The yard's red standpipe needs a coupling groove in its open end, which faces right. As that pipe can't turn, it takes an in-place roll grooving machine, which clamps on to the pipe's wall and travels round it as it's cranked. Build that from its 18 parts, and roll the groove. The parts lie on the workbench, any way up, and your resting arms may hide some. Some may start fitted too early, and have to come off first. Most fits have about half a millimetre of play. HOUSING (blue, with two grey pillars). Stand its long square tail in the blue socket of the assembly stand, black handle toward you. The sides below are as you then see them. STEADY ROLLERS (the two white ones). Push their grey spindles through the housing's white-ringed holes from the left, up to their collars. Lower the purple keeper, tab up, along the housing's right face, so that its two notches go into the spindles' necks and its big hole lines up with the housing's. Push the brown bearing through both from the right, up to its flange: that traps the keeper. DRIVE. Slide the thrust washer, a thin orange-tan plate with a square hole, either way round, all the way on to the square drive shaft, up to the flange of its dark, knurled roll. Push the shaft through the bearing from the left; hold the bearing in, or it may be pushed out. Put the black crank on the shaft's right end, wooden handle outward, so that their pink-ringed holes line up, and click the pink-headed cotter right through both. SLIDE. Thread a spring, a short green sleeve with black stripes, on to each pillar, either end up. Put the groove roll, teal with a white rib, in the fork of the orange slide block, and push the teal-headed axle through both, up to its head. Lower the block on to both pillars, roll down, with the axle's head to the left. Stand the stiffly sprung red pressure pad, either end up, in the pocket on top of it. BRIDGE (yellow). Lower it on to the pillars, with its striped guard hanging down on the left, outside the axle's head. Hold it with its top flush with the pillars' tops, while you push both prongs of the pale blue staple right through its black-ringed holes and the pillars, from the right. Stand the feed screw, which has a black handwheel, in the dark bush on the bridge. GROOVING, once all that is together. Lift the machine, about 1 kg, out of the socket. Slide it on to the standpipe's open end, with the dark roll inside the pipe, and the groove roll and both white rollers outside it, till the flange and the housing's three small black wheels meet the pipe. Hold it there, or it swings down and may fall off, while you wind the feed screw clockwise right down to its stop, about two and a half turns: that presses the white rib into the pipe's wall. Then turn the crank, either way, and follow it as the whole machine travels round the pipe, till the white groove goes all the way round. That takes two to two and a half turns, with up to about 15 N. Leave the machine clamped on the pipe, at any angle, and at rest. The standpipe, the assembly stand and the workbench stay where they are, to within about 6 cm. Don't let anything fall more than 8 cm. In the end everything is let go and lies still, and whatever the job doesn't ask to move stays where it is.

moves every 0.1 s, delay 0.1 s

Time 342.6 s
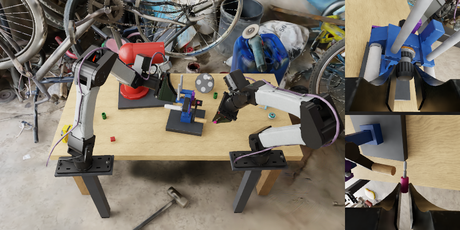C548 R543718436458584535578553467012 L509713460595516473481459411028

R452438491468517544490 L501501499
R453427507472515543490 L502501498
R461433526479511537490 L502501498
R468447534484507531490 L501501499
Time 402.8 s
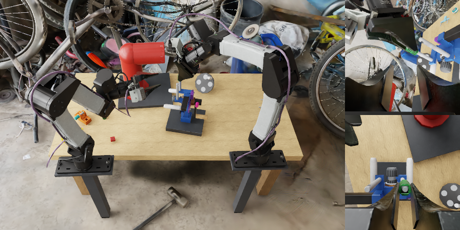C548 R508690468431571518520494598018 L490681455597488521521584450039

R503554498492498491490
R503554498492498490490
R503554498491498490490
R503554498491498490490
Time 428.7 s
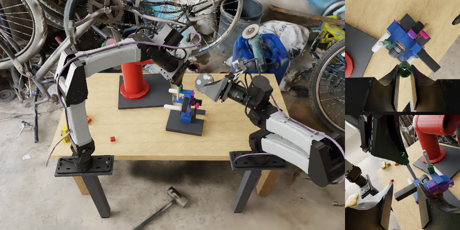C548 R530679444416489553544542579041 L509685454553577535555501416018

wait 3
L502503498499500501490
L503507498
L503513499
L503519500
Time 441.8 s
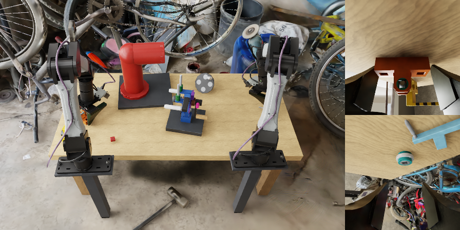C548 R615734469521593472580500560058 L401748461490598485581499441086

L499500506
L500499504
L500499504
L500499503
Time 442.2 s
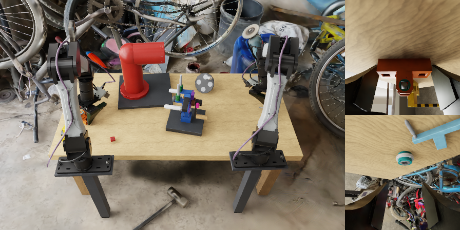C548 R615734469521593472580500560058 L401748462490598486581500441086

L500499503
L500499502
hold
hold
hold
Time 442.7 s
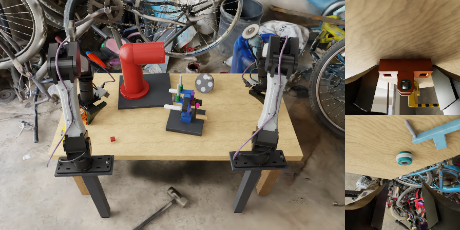C548 R615734469521593472580500560058 L401748462490599486581500441086

L500500500500500500460
L500500500500500500460
L500500500500500500460
L500500500500500500460
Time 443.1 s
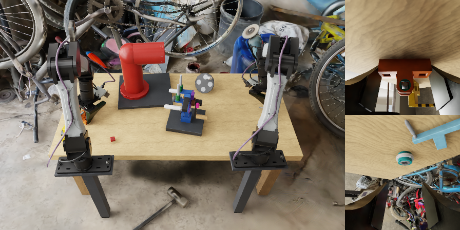C548 R615734469521593472580500560058 L401748462490599486581500441076

L500500500500500500460
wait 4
R501506503502501501500 L501494496498500500490
R502512506503502501500 L501489493497500500490
R504523505504502501500 L501482494
R506533504504502501500 L501476493
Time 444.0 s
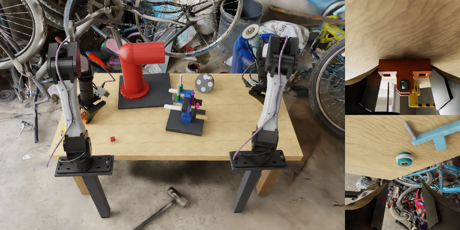C548 R616736469521594472580500560058 L401747463490599486581500441076

R505532501503502501495 L511475496499507500490
R504526501502501501495 L520475498502513501490
R503520503503500500494 L543478491503526501490
R503517503 L562482482501537501490
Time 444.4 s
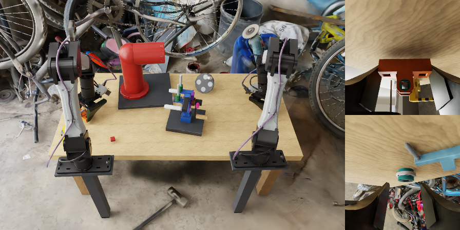C548 R616744467520593470581501558052 L409743463488599489570501429076

R503515501502500501500 L574482467498546501490
R503513499500500501500 L575481462498549501490
R503509500 L572476461500549501490
R502506501 L570474462502549501490
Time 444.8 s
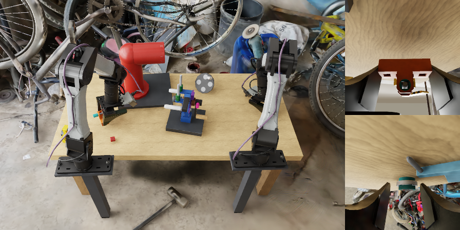C548 R617747466520593469581502558051 L436738453485599496523500403076

R502504502 L568482460503549501490
R502503503 L565492457503548501490
R502503503 L553505458502542501490
R501503502 L545513464503536500490
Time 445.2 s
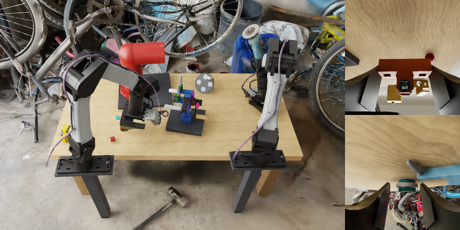C548 R617748466520593470581502558051 L458737441486599505475501403076

R500502501 L530517476504525499490
R500502501 L519521483503517500490
L505524491502509501490
L497524494501504502490
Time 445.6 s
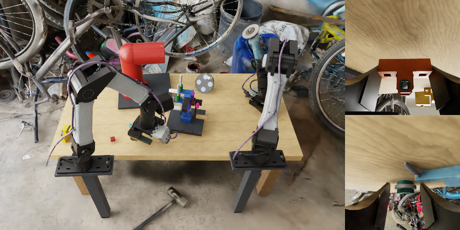C548 R617748466520593470581502558051 L467742434489599509454503411076

L491519495501502503490
L489515495500501504490
L490509495500501504490
L491505495500501503490
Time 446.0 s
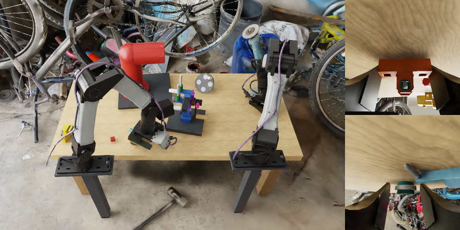C548 R617748466520593470581502558051 L466747434487599508453501412076

L492503496
L492502496
L492502496
L491502496501501503490
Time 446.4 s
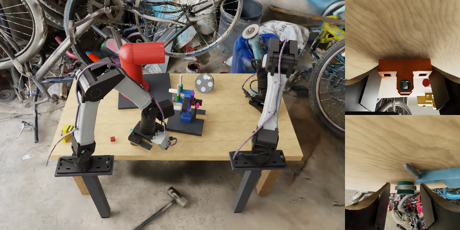C548 R617748466520593470581502558051 L466748434487599508453501412076

L493501496
L496500498
L498500498
L498500498
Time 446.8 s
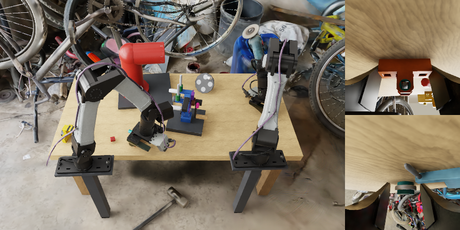C548 R617748466520593470581502558051 L464748433485598509452501412076

L498500498
L497500498
L497500498
L497500498
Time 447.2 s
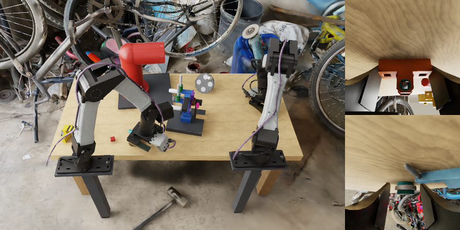C548 R617748466520593470581502558051 L464748433485598510452502412076

L498500499
L498500499
L498500499
L498500499
R500499501501501500500 L498500499
R500498502 L498500499
R500498502 L498500499
R500498502 L498500498
L498500498
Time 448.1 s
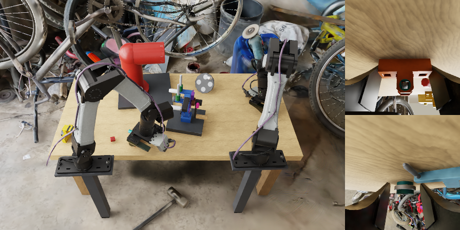C548 R617748466519593470581502558051 L464748433485598510452502412076

L498500499
L498500499
L498500499
L498500498
L499500498
L498500499
L498500499
L498500499
L499500499
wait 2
L502500501
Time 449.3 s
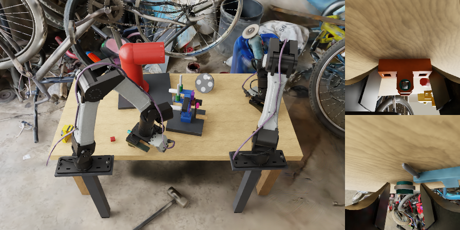C548 R617748467519594471581502558051 L463748432483598509452500412076

L505499503
L506499504
L506499503
R500499499500500499460 L506499503
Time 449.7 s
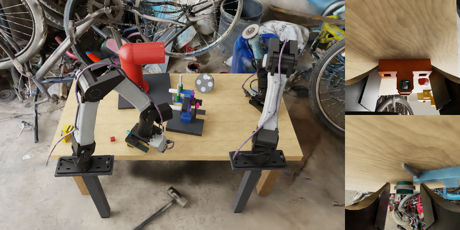C548 R617748467519594471582501558051 L462748432483598509452499412076

R500499499500500499460 L506499503
R500499499500500499465 L506499503
R500499499500500499468 L506499503
R500499500500500499468 L505500503
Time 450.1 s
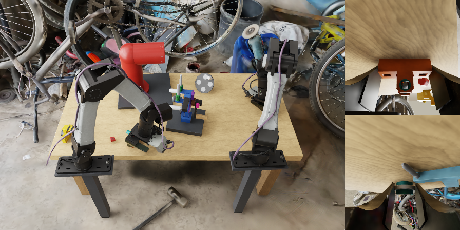C548 R617748467519594471582501557033 L462748432483598509452499412076

R500499500500499499468 L505499503
L505499503
L505499503
L505500503
L503500502
L503500501
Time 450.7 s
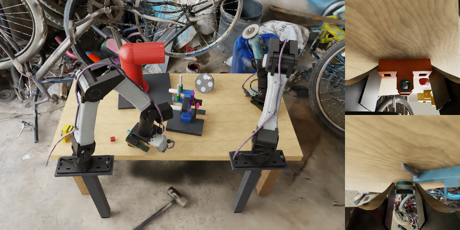C548 R617748467519594471582501557033 L463748432484598509452500412076

hold
hold
hold
hold
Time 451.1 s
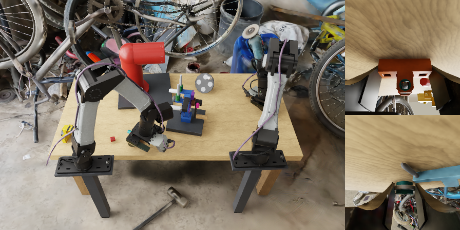C548 R617748467520593470582501557033 L464748433484598509452501412076

hold
L500500500500500500514
L500500500500500500511
L500500500500500500510
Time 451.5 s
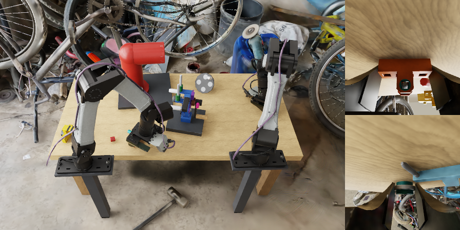C548 R617748466520593470582501557033 L464748433484598510452501412086

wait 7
R499494497499500501490 L498495496499500502500
R498487493497500501490 L496489492497499504500
R498479491496500502490 L500483490497499504500
R497474488494500502490 L502478488498500504500
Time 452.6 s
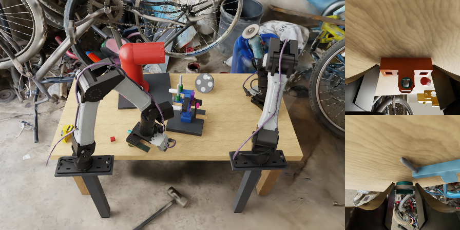C548 R617746466520594471582500557033 L465746433484598509453501412086

R495465488493500502490 L501478490498498502488
R493457490493500502490 L498477493499496500488
R486441503498500500490 L486477497499490500480
R478430515504498498490 L477477500498485500486
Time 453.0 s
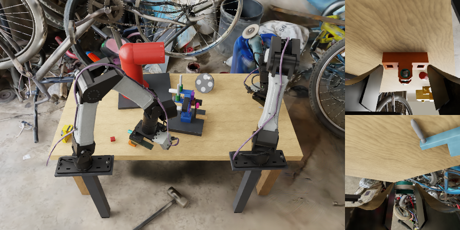C548 R616732466520593470581501558033 L466741432485598510457502410066

R461429530512496496490 L459472497496473502479
R449434538518495496490 L444467492493463505487
R437444539521495498490 L437460481491453507480
R432451539524495499490 L435457471488447509486
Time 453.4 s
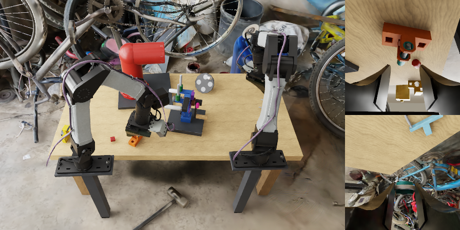C548 R603714479526596491576486564033 L455733435483598503488501401044

R426456536526495502490 L443457465487445508492
R422458535528495505490 L452457464487444507500
R418459532529495509490 L464460466487445506500
R414460533531495512490 L472462468487445505500
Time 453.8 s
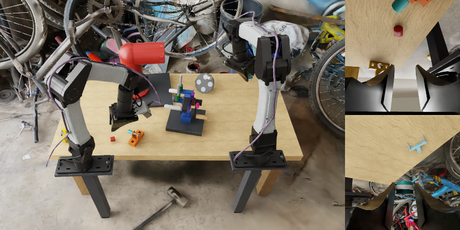C548 R578702486523596516568472568033 L440722430482597485544495411036

R410460530532495516490 L484471480488445502500
R406460527532495519490 L493479491488444499500
R403458521531494522490 L503499514489444496500
R401455517530494525490 L510519531489444494500
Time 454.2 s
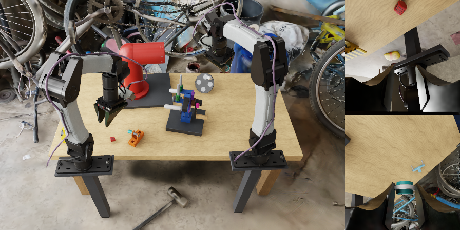C548 R548692488506590542564464568033 L435718433498596471590489457036

R400453510528494528490 L514534531488443495500
R399451506527493530490 L518540529492442496500
R398451499525493533490 L520535521494441498500
R397451494523493535490 L521533516494440500500
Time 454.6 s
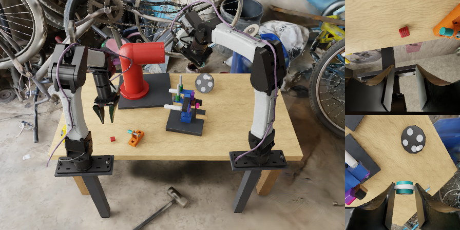C548 R523685485485581557563464569033 L437728442515594468599487508036

R397454486520492537490 L521530504490440500500
R397459479517492538490 L521528496486440500500
R400466472514491538490 L523516493484443498500
R400468467513491540490 L524507494482446496500
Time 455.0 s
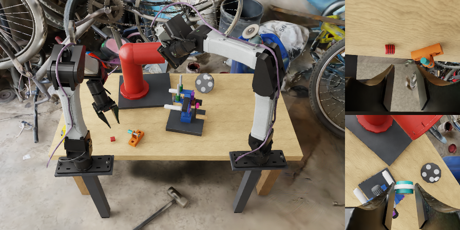C548 R492678473455564562562473573033 L442737442531591473574494566036

R405474461510490540490 L526494499485457494500
R408477457509490541490 L527485504489466492500
R419486455506491540490 L524488499494481494500
R427495455504491539490 L520494490496491495500
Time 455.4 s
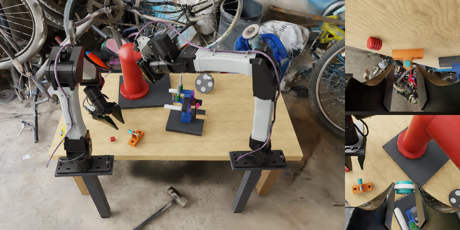C548 R473682458435549558558483579033 L447736444541588476551499586036

R441508457502492536490 L514497487497497496500
R450517459501493533490 L510497489498499496500
R460530463501494529490 L506496493499499497500
R468539465500494526490 L506496492499499497500
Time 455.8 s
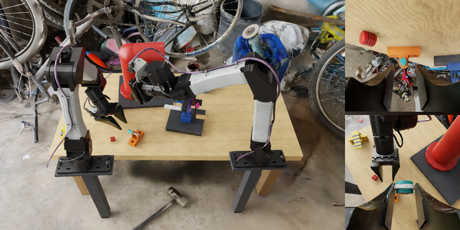C548 R463698442422536551553494585033 L449737443542588476549500587036

R477548472499495521490 L505495492499499497500
R483549478499497518490 L505495491499500497500
R486543486499498514490 L505495493499500497500
R490539490499499510490 L504496496
